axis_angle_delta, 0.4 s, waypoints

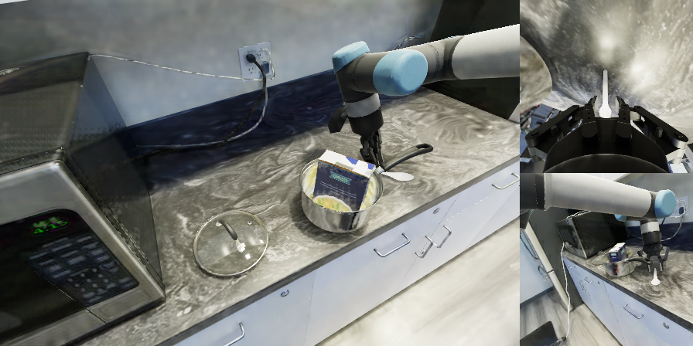R 673 -24 36, -33 -22 -92, 57 -82 -1, 38. Camera 341 467 492, 68 -30 -67, -47 -88 -8

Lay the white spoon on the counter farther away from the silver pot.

position: -0.8 -0.1 -1.3; rotation: -0.03 -0.99 -0.13 0.4
